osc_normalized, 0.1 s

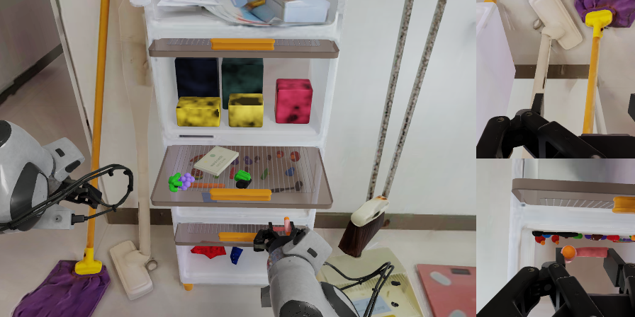R 349 -51 290, 94 1 -33, -2 100 -3, 47. L 355 435 345, 51 -1 -86, 1 100 0, 89. Camera -322 33 947, 83 2 -56, 3 -100 0

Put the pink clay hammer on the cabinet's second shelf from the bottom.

[0.070, -0.001, -0.007, 0.000, -0.003, -0.014, 0.84, 0.000, 0.000, 0.000, 0.000, 0.000, 0.000, -1.00]
